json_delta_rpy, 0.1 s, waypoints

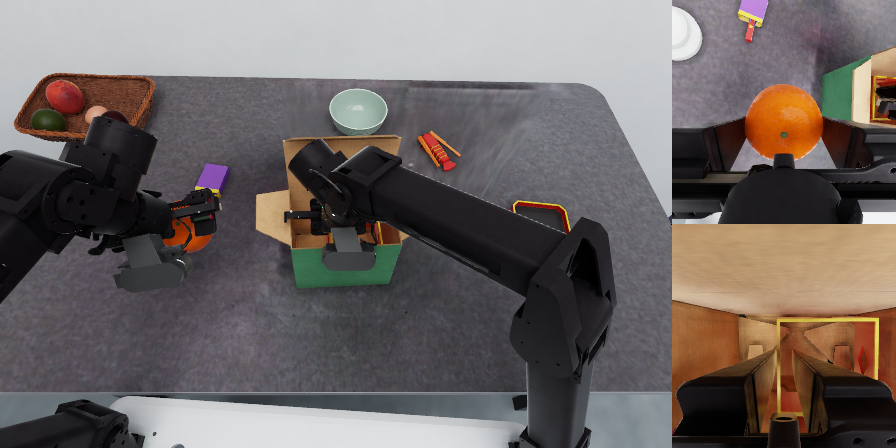R 360 -1 113, 36 8 -93, 9 -99 -6, 15. L 286 219 210, 40 -16 -90, 12 -97 23, 73. Camera -18 5 717, 53 -1 -85, 2 -100 3

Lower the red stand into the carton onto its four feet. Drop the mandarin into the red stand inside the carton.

{"right": {"position": {"x": 0.6, "y": 2.4, "z": 64.4}, "rotation": {"roll": 1.8, "pitch": -0.5, "yaw": 0.2}, "grip": 0.19}, "left": {"position": {"x": 0.7, "y": -0.1, "z": -0.6}, "rotation": {"roll": 0.1, "pitch": -0.2, "yaw": -0.6}, "grip": 0.76}}
